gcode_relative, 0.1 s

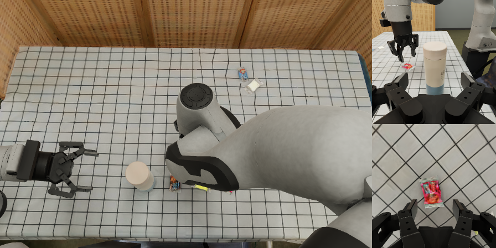R 408 -4 59, 0 0 -100, -61 -79 0, 56. L 274 259 167, 3 -95 -31, -100 -3 0, 85. Camera 157 -1 863, 36 3 -93, 7 -100 0

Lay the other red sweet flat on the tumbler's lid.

G4 P0
